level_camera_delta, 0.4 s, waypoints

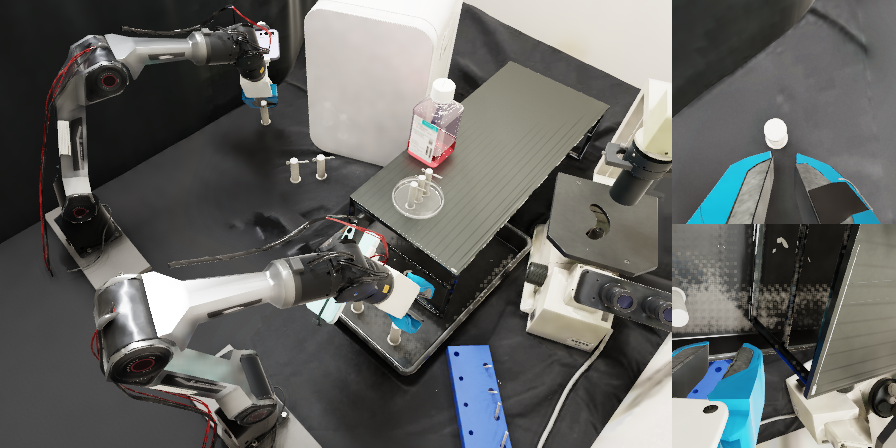R 147 792 438, 47 82 33, 50 -55 67, 28. L -177 817 1019, 0 84 54, 100 -2 3, 13. Camera 904, 0 79 62, 100 0 0

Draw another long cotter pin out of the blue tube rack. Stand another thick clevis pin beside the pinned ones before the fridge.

R555499451479486491501 L497501503500499501501
